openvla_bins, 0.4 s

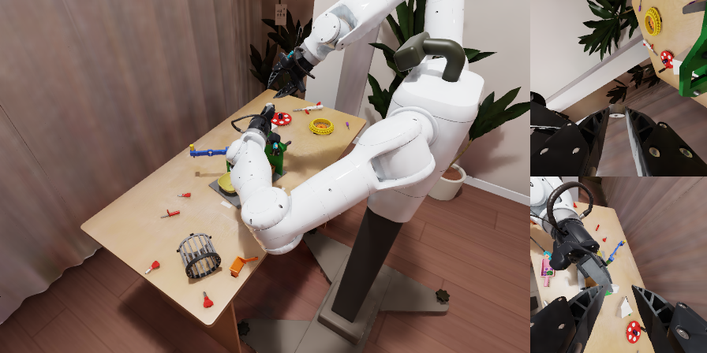R 30 -282 1005, -65 50 57, -45 -86 24, 39. L 8 -236 1051, 26 -72 64, -48 48 73, 25. Camera 856, 0 -72 -69

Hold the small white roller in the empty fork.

128 128 128 128 128 129 110 119 129 121 132 128 121 0
